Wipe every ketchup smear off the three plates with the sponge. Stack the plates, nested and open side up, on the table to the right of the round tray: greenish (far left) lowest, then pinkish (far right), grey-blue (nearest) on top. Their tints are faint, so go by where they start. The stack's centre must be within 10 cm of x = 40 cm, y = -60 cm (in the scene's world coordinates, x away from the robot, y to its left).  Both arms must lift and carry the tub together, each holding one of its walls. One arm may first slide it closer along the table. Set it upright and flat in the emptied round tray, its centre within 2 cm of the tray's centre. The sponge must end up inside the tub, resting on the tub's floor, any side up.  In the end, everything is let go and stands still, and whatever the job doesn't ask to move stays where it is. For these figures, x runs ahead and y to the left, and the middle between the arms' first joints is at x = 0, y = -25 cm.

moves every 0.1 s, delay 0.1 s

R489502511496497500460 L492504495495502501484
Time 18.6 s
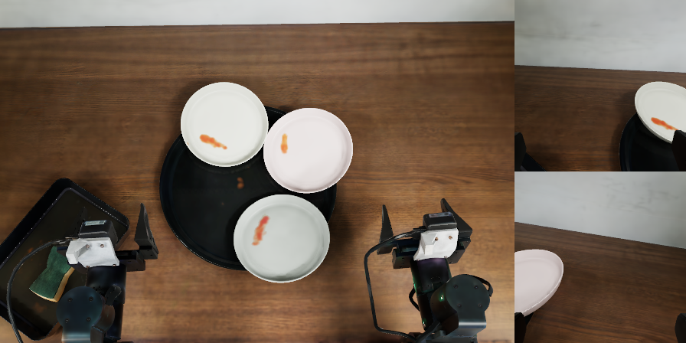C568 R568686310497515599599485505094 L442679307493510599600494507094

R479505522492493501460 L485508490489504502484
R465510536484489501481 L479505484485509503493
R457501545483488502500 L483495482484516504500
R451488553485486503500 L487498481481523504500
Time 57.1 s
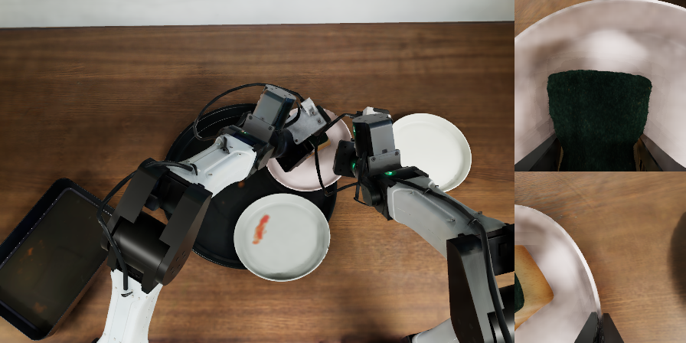C568 R550714348498579562598512487003 L528718355558573537554500416045

L474519492493501502500
R499501499 L478517499494501502500
L481516506494500503500
L488514511496500504500
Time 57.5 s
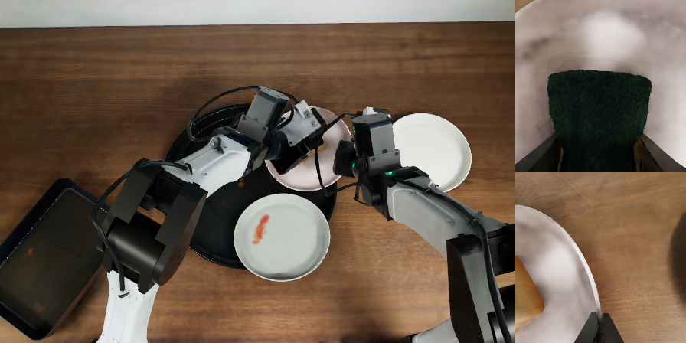C568 R550714348498579562598512487003 L525718354559574533553496415045

L494513513497499503500
R499501499 L499514507498499503500
L504513499498499503500
L504514490498499503500
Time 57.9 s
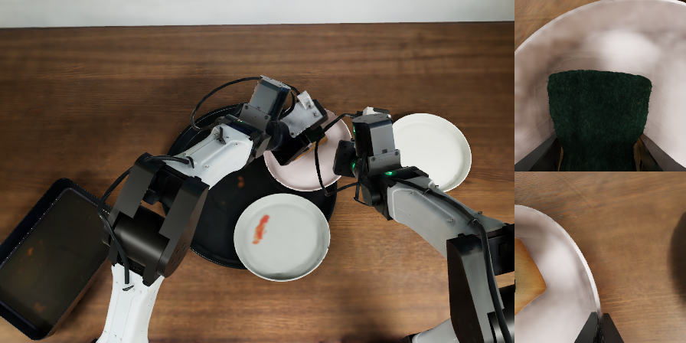C568 R550714348498579562598512487003 L527718358559574533552496415045

L504515485497499503500
L505515482497499503500
L503515479496500503500
L500516476495501502500
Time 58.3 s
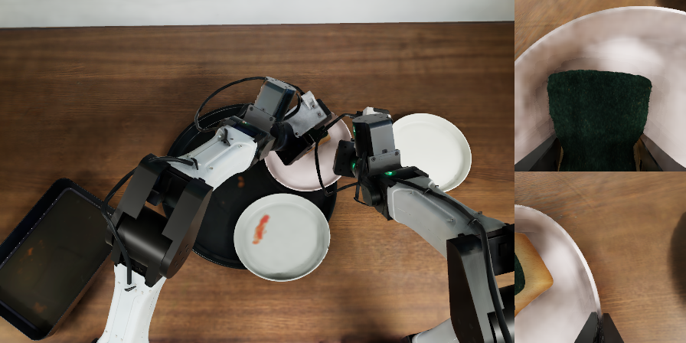C568 R550714348498579562598512487003 L528718358557574535554498416045

L498516474494501502500
L497516471494502502500
L496516470494502502500
L495517471494501502500
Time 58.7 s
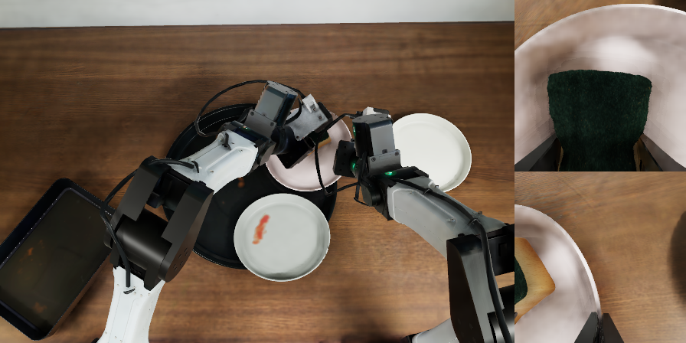C568 R550714348498579561598512487003 L528718356557573536554499416045

L495516475493501502500
L495516478493501503500
L495515479493501503500
L495515479494501503500
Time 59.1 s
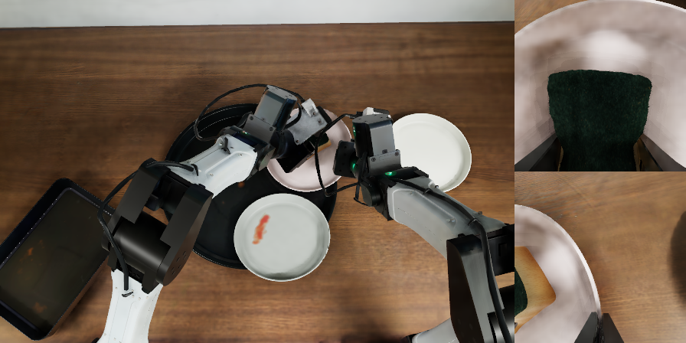C568 R550714347498579561598512487003 L528718355558573537554499416045

L500500500500500500500
L500500500
hold
L500501499
L499502498
L499502498
L499503498
L499503498
L499503498
L499503498
L499503498
L499503498
L499503498
L499503498
L499502498
L499502498
L499502498
L499502498
L500502498
L500502498
L499502498
L499502498
L500502498
L499502498
L499502498
L500502498
L500502498
L499502498
L499502498
L496487497
L493471496
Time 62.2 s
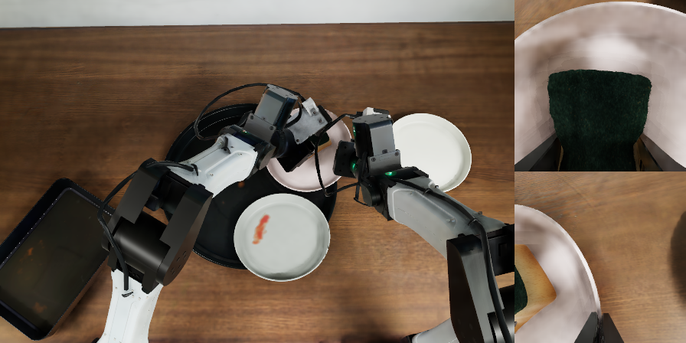C568 R550714347498579561598512487003 L528718355557573536554499416045

L485447492
L480424492504500498500
L466420486508500496500
L451426481510500494500
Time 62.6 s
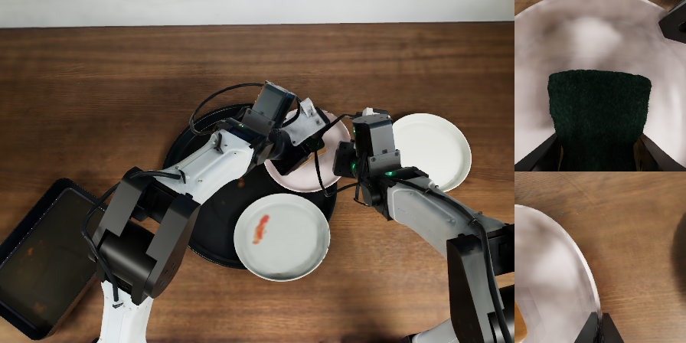C568 R550714347498579561598513488003 L524709349554578531554495416045

R501486504 L446450475506501496500
R501472508 L452472474503502498500
R515458510499501505497 L469484479503503499500
R529448514501501511497 L478486483503503499500
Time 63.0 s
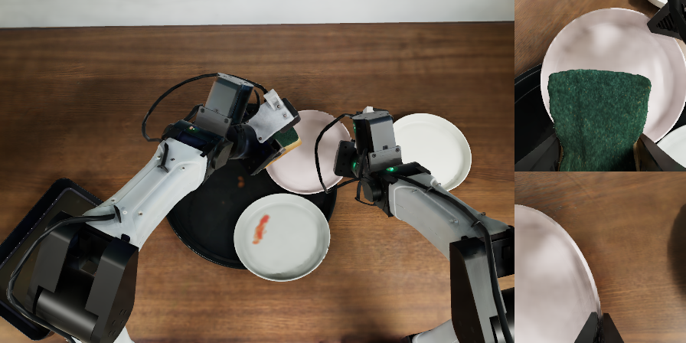C568 R551713346498583556598511487003 L509694343556575535556497417045

R544457513503501516497 L487487490503503498500
R548471509504499518497 L491488494503502498500
R549488503503496515497 L493490496503501498500
R549494503503493512497 L494490496503501499500
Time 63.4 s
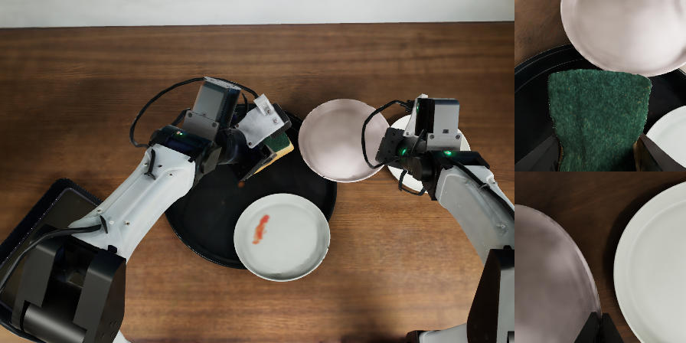C568 R570706346493584553595522477003 L506693341557575534555497416045

R549497505504492508497 L494490496503501499500
R552500508504492505497 L494489497503501498500
R543498510505492502497 L494489497504501498500
R535496511505492501497 L494489497503501498500
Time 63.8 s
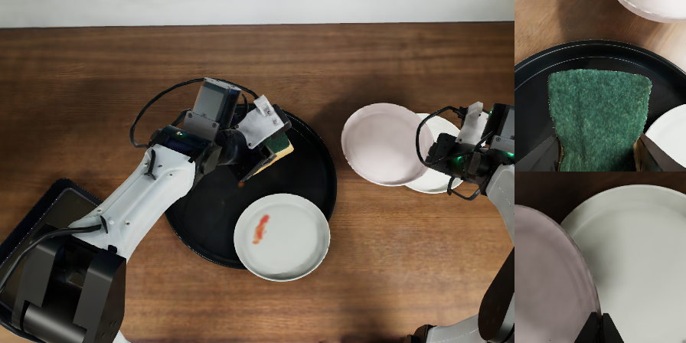C568 R593709344487584552592529476003 L506693341557575534555497416045

R521494511505492501497 L494489497503501499500
R515493511505493501497 L494489498504501499500
R506492510505495501497 L494488498504501498500
R501492510504496501497 L494488499504500498500
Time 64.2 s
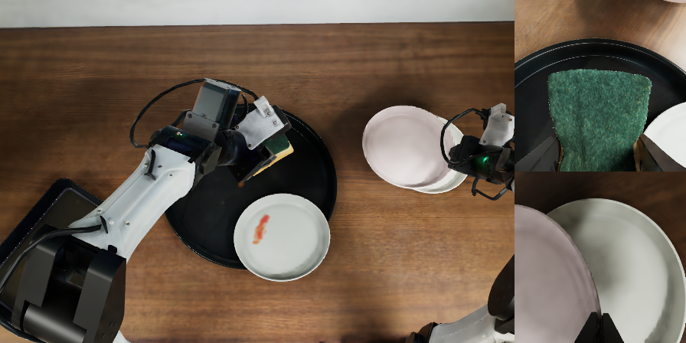C568 R600710344485584552593530480003 L506694340556575533554497416045

R499492510504497501497 L494488498504500498500
R499492510504497501497 L494488498504500498500
R500492510503498501497 L494488498504500498500
R500492510503498501497 L494488499504500498500
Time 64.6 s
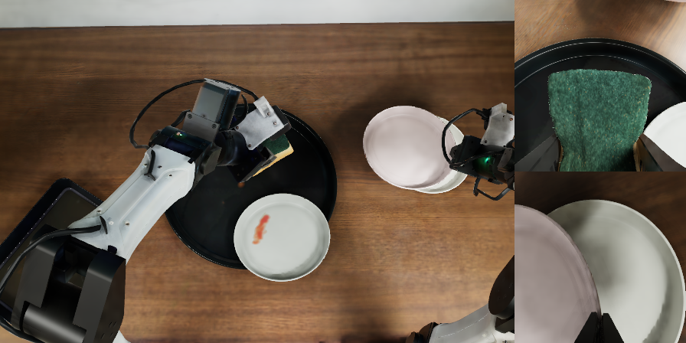C568 R600710344484584553594529482003 L506694340557575533554497416045

R500493510503498502497 L494488499504500498500
R500493509503498502497 L496490500503501499500
R500493509503499502497 L496493499
R500493509503499501497 L497493500
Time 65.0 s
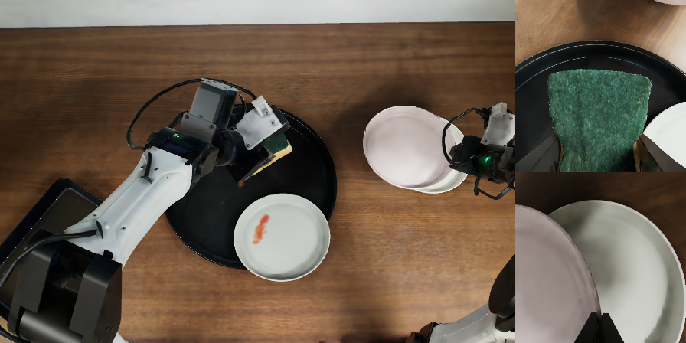C568 R600710344484584552594530482003 L505692340557575535554498416045

R500493509504499501497 L497493500
R500493509504499501497 L497493500
R500493509503499501497 L497493500
R500493509503499501497 L497493500
R500493509504499501497 L497494500
R500492509504499501497 L498495499
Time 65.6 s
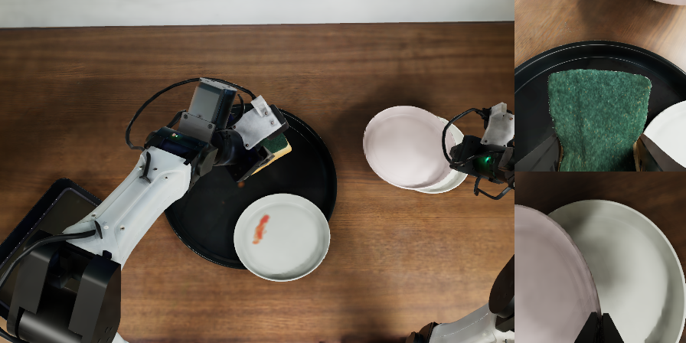C568 R600710344484584552594530482003 L505692340557574535554498416045

R500493509503499501497 L499497499
R500493509503499501497
R500493509504499501497
R500493509504499501497
R500493509503499501497
R500493509503499501497
R500493509504499501497
R500493509504499501497
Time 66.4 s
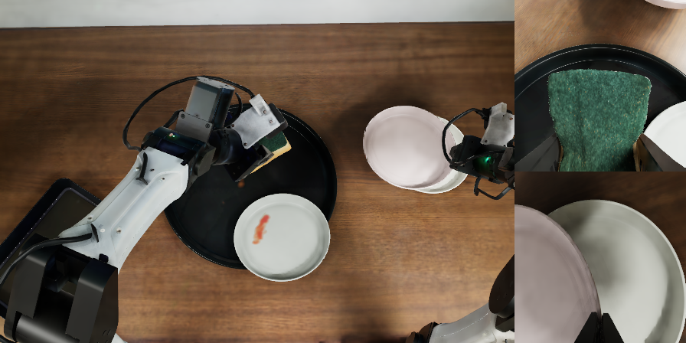C568 R600710344484584552594530482003 L505690340558573536554499416045

R500493509503499501497
R500493509503499501497 L500502499
R500493509504499501497
R509497509504499501497
R518501509503499501497
R531508510504499501497
R537512511504498501497
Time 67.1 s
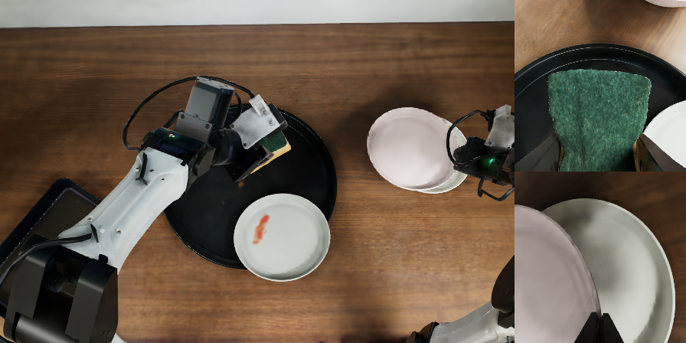C568 R603712343484584552593530480003 L504691340558574535554499416045

R529515511505497500497
R518515512505496500497
R506510512505495500497
R503506511505496500497
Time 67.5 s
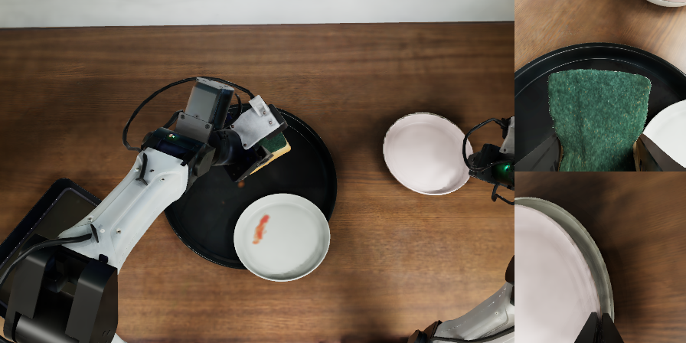C568 R612719344483583552593531480003 L504691340558574535554499416045

R503504508503497499497
R503504506
R503502505
R503501505
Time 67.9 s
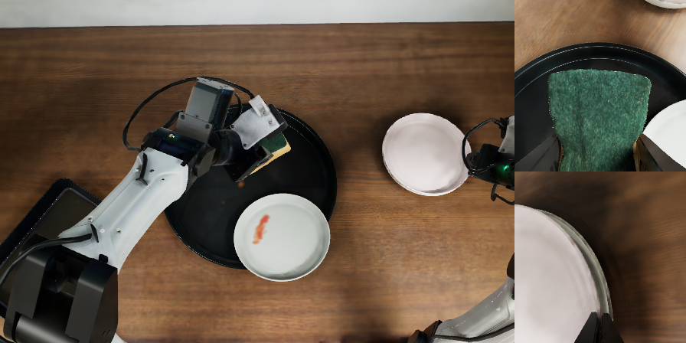C568 R612720345482582554593532483003 L504691340558574535554499416045

R503501505
R503501505
R503501505
R503501505
R503500505
R503500504
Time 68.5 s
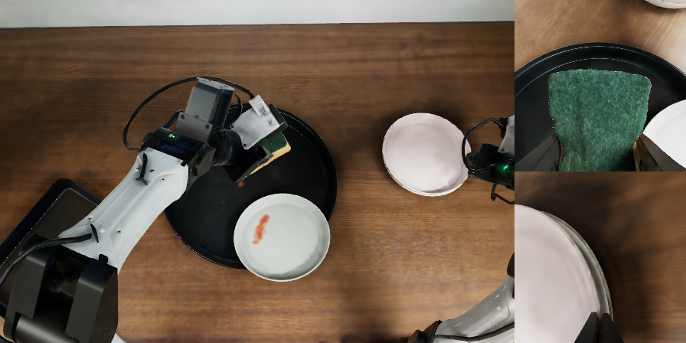C568 R612720345481582554593532484003 L504691340558574535554499416045

R503499503
R503499503
R503499502
R503499502
R503499502
R503499502
R503499502
R503499502
R502499502
R502499501
hold
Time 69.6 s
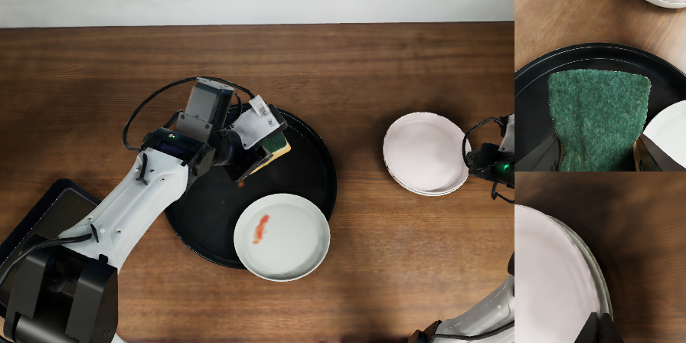C568 R613720346481582554593532484003 L504691340558574535554499416045

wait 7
R500500501500501500540
R500500501500501500540
R500501499500501500535
R499504496498501500512
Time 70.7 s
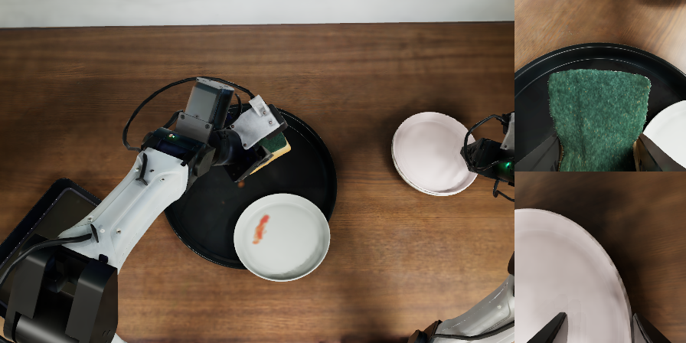C568 R614719347482581556594531485044 L504691340558574535554499416045

R497503496499500501506
R496503497
R495503497
R495503497
R495501495
R496499494
R496484488
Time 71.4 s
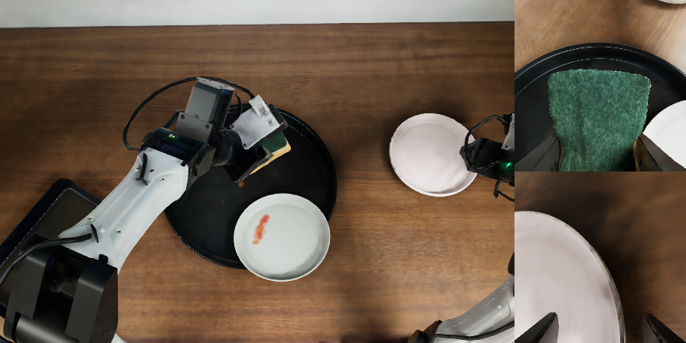C568 R614719347484581556594530484053 L504691340558574535554499416045

R494468482
R481450473500499500500
R470435470503498497500
R449450463501497497500
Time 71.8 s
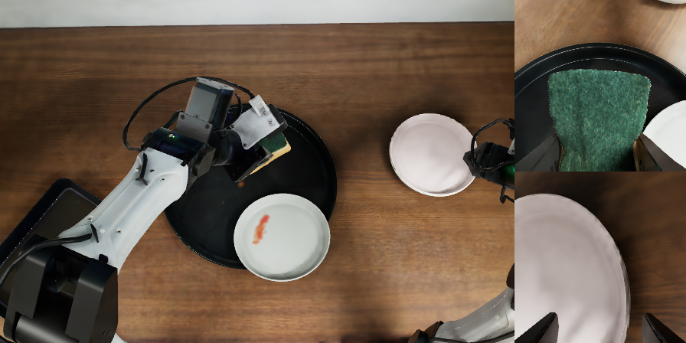C568 R612711340482583552593531481053 L504691340558574535554499416045

R433475458497498498500
R420495455492498500500
R420501453491500500500
R425501453492502499500
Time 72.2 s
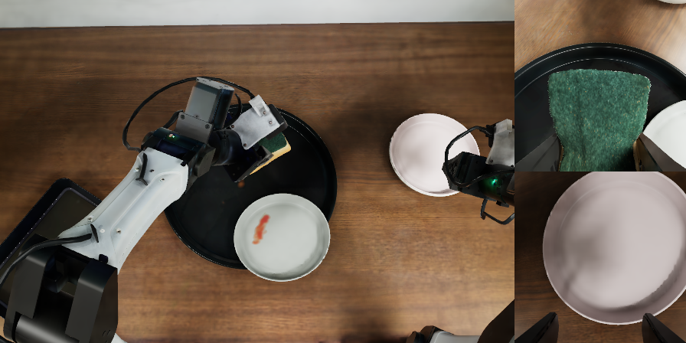C568 R592700329484584551595527486053 L504691340558574535554499416045

R428503452492503499500
R430507451491505499500
R432510451491506498500
R435512451491508498500
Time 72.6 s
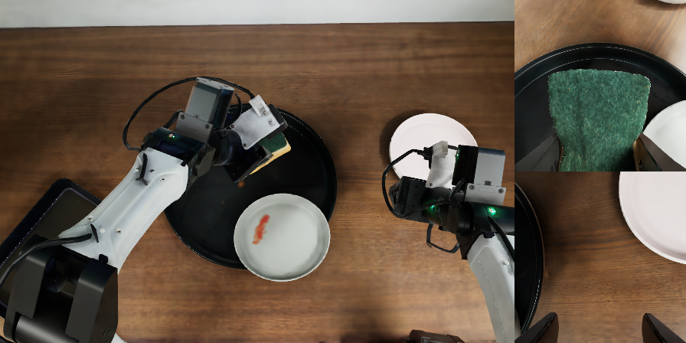C568 R562699315483588544597523492053 L504691340558574535554499416045

R439513452491510497500
R453513459492511497500
R466512467494512497500
R482511477496512498500
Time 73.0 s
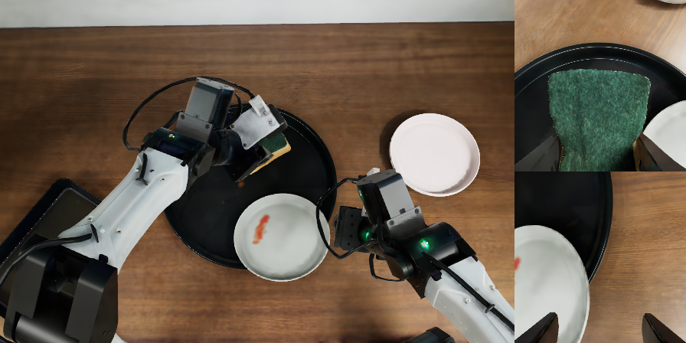C568 R542700303484591538598521492053 L504691340558574535554499416045

R489509483497510498500
R497507489498508498500
R501505491498506498500
R503504493499504498500
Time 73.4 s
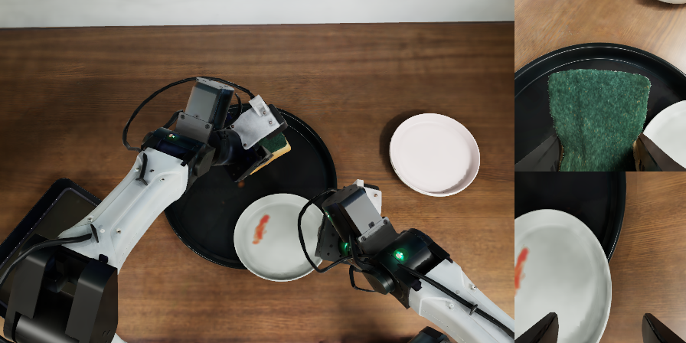C568 R537702300488592537597519484053 L504691340558574535554499416045

R503503493
R502503494
R502503493
R501503493
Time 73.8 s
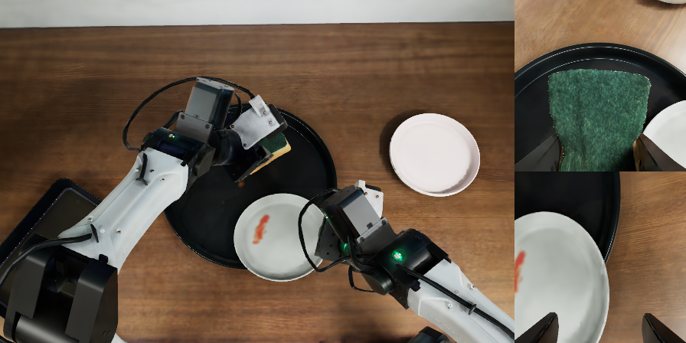C568 R537702300489592537596519482053 L504691340558574535554499416045

R501503493
R501503493
R502503493
R502503493
R502503495
R502503495
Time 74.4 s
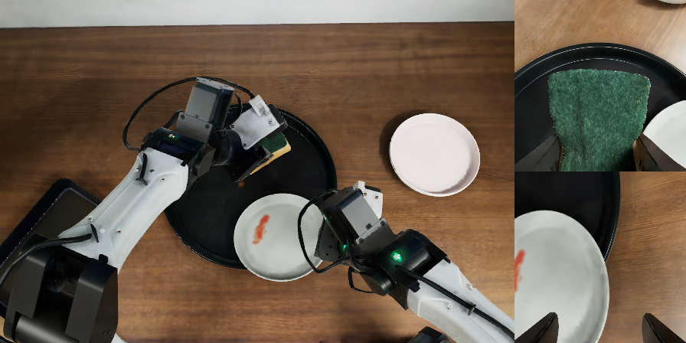C568 R537702299489592537596519482053 L504691340558574535554499416045

R502503495
R502503495
R502503495
R502503495
R502502496
R502502496
R502502497
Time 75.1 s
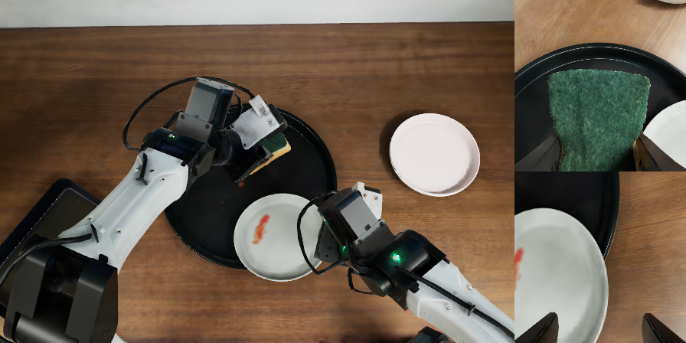C568 R537702299490593536597518482053 L504691340558574535554499416045

R501502497
R502502497
R502502497
R502502497
R502502497
R501509499 L501505491495500502500
R501515502498500500500 L503509481490501504500
R499524506 L504515468482501507500
R498531509497499500500 L510516462479502509500
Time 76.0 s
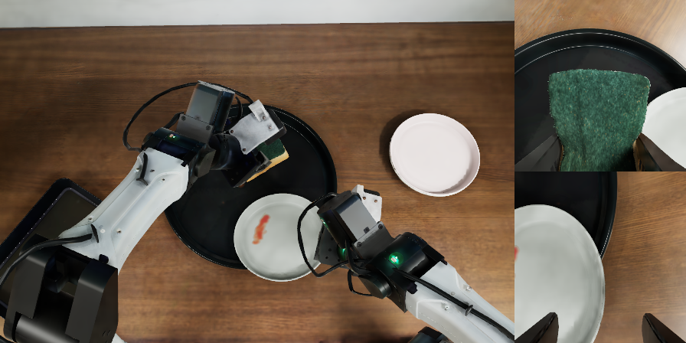C568 R537705299489592537597518482053 L503694335555579528553493416045

R500532507496499499500 L514520458480502508500
R501527505496499500500 L516527457482501507500
R500518504497499500500 L512532459487499505500
R500513503 L506537460490498505500
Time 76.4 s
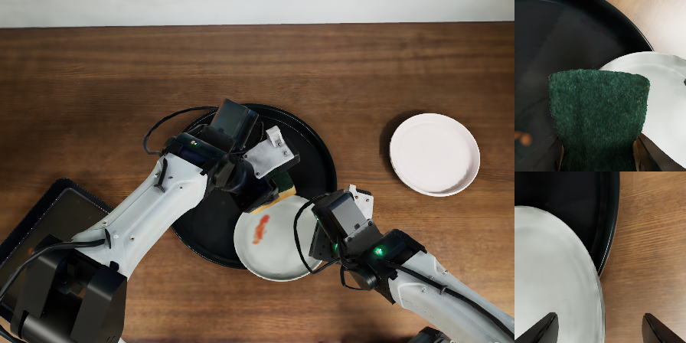C568 R536714301490593535597517481053 L508701318548587508550480416044

R500509502 L502528472494497503500
R500506501 L501515482497497502500
R501505500 L501503492
R500505501 L501499496
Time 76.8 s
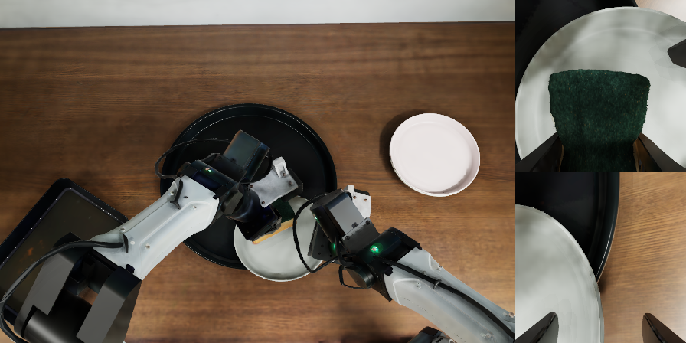C568 R536715302491593535597517481053 L508710311546589504552477418044

R500505501 L502498499
R500504501 L501499498
R501504501 L501499498
R500504501 L501499498
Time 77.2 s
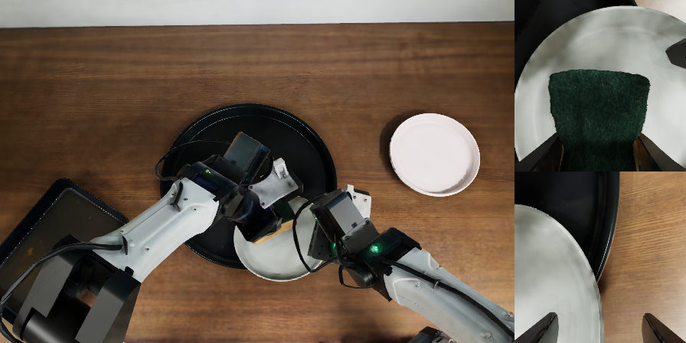C568 R536715302491593535597517481053 L508709311545589504553477418044

R500504501 L501498498
R500504500 L501498498
R500504500
R500504501
R500504501
R500504500
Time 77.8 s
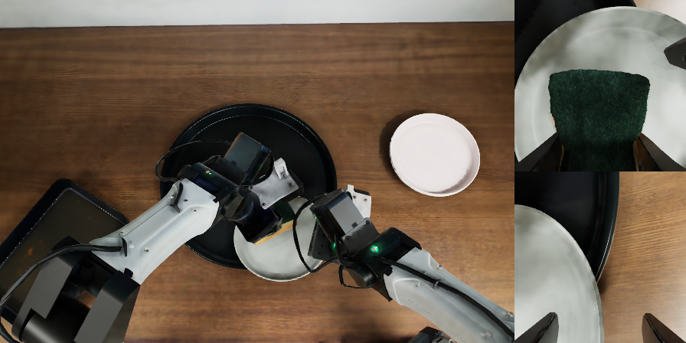C568 R536715302491593535597517481053 L508709311545589504553477418044

R500504500
R500504501
R500504501
R500504501
R500504501
R500504500
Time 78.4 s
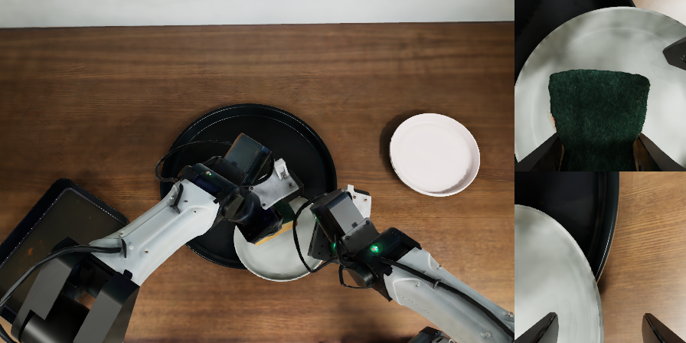C568 R536715302491593535597517481053 L508709310545589505553477418044

R500503500
R500502500
hold
hold
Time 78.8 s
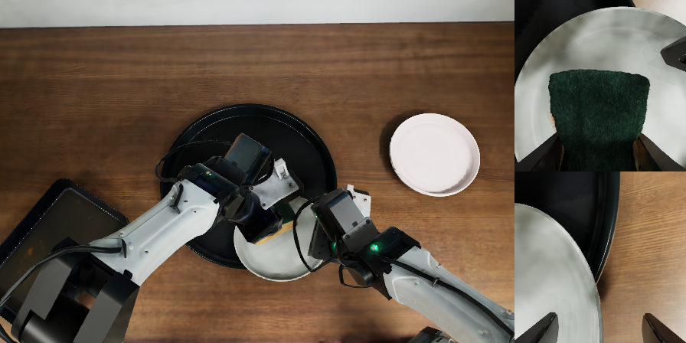C568 R536716302490594534597517481053 L508709310545589505553477418044

R500501500500499501460
R500501500500499501460
R501501499500500500467
R500500500500500500485
